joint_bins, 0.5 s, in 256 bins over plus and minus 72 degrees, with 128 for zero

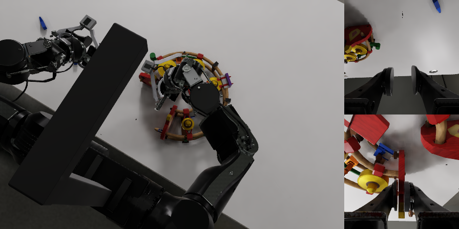R joints 51 3 -75 69 45 36 -55, 299 92 84, -1 45 -89, -100 -4 -1, 10. L joints -12 -82 36 124 -78 30 35, 266 273 202, 57 -4 -82, 7 100 0, 32. Camera 38 -107 1193, 18 11 -98, 53 -85 0

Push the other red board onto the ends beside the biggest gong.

128 127 129 127 128 125 126 0 128 128 128 128 128 128 128 97
